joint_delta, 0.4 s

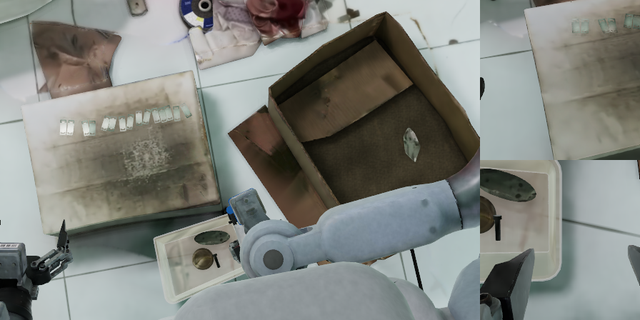R joints -28 59 -69 116 109 -9 81, 185 -24 135, 14 3 -99, 24 -97 1, 56. L joints 128 -64 -50 -123 -26 6 11, 274 326 260, 81 -15 -56, -19 -98 0, 101. Camera 103 22 1440, 17 -3 -98, -19 -98 0

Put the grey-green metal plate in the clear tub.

R545279521603488471400501
